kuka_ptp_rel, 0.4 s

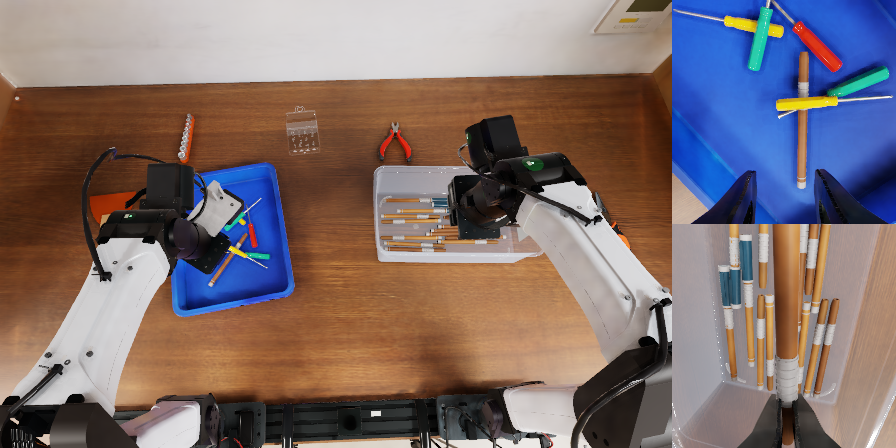R joints 9 91 73 -58 -1 97, 330 -197 145, 22 5 -97, -98 -3 -22, 7. L joints -1 81 58 -49 0 33, 301 244 114, 26 -2 -97, -54 -83 -13, 29. Camera 67 30 794, 37 -2 -93, -3 -100 1

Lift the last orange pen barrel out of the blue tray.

R: PTP_REL {A1 -2.73, A2 2.86, A3 3.53, A4 -3.66, A5 -0.02, A6 -0.22}
R: GRIP(0.0)
L: PTP_REL {A1 0.04, A2 -0.08, A3 -0.02, A4 -0.02, A5 -0.07, A6 -0.03}
L: GRIP(29.5)
